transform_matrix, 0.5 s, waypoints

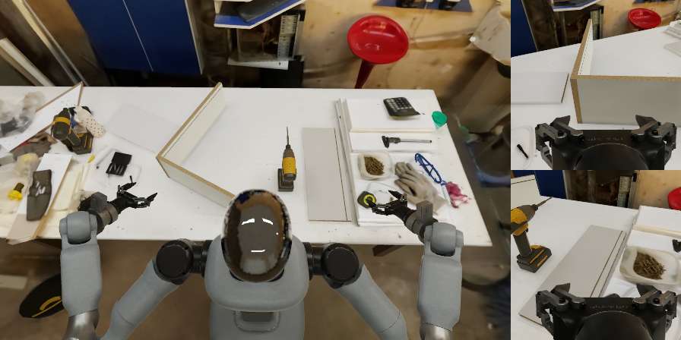R 297 -464 219, 74 31 -60, 37 -93 -2, 102. L 303 446 229, 74 -34 -58, -42 -91 0, 102. Camera -143 -5 1230, 47 2 -88, 2 -100 -1
right matrix: 0.559 0.371 0.742 0.297 0.205 -0.928 0.310 -0.464 0.803 -0.021 -0.595 0.219; gripper: 0.102
left matrix: 0.521 -0.422 0.742 0.303 -0.244 -0.906 -0.345 0.446 0.818 -0.002 -0.575 0.229; gripper: 0.102

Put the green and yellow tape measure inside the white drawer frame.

right matrix: 0.570 0.647 0.507 0.306 0.515 -0.762 0.393 -0.491 0.640 0.038 -0.767 0.182
